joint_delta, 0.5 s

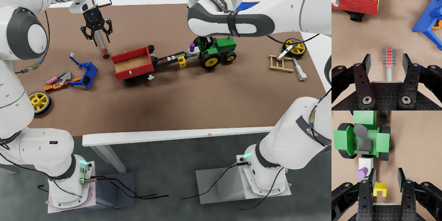R joints 52 -9 -18 -125 -17 112 119, 427 -184 190, 7 -22 -97, -97 -25 -1, 41. L joints -9 22 -10 -97 -7 101 153, 550 274 91, -36 -12 -93, -31 95 -1, 58. Camera -235 17 914, 44 -3 -90, -6 -100 0

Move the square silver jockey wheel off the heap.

R456428462432472535416501 L500500500500500500500501
